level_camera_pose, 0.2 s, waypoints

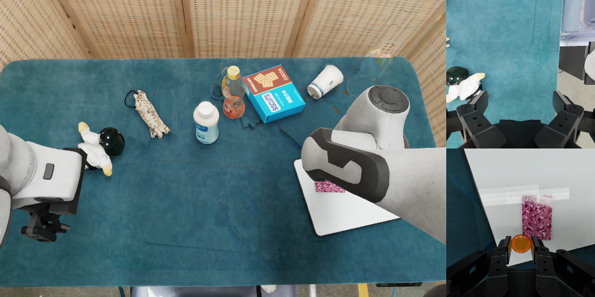R 300 789 257, 1 100 -5, -3 -5 -100, 27. L -274 563 109, 0 100 -2, -2 -2 -100, 85. Camera 867, 1 93 36, 100 -2 0
R575697314501600495497495400027 L432641277500600498498498400085

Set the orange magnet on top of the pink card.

R579700309501600500498500400000
